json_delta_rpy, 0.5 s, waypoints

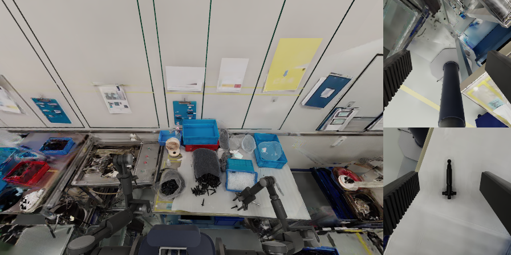R 376 -388 50, -11 35 -93, 95 33 1, 65. L 448 411 161, -6 -2 -100, 64 -77 -3, 74. Camera -49 -49 1315, 70 1 -71, 2 -100 1

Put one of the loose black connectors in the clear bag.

{"right": {"position": {"x": -0.6, "y": -0.4, "z": -7.5}, "rotation": {"roll": 0.1, "pitch": 0.0, "yaw": 0.4}, "grip": 0.37}, "left": {"position": {"x": -0.1, "y": 0.2, "z": 0.0}}}
